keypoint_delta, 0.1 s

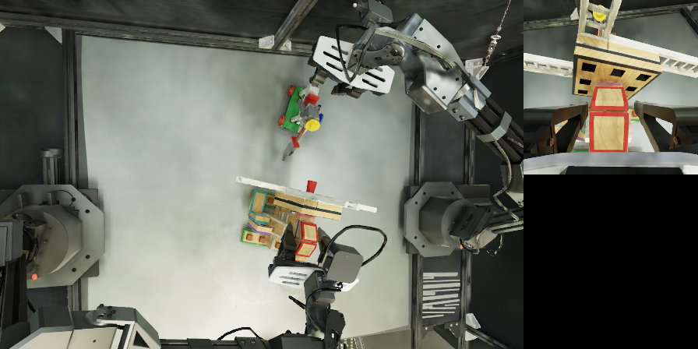R 272 563 158, 0 100 -1, -95 0 31, 38. L 219 544 -130, 17 71 68, 98 -3 -22, 53. Camera 711, 24 97 -4, 97 -24 0

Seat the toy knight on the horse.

R500500500504500499496500502 L500508501501502499492499501
